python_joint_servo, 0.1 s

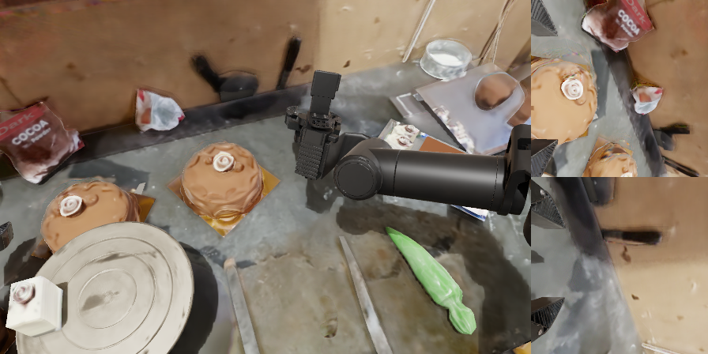R joints -91 -35 107 -90 -117 -13 -65, 696 -179 152, 84 -24 -49, -31 -95 -8, 78. L joints -5 53 35 -122 32 79 -45, 477 447 218, 75 -31 -58, -37 -93 1, 108. Camera 148 30 709, 57 -9 -82, -16 -99 0
right.servo_j([-1.582, -0.608, 1.861, -1.571, -2.043, -0.234, -1.136])
right.gripper.move(0.078)
left.servo_j([-0.079, 0.920, 0.612, -2.137, 0.560, 1.381, -0.780])
left.gripper.move(0.108)

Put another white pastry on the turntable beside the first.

right.servo_j([-1.563, -0.654, 1.941, -1.523, -2.075, -0.387, -1.288])
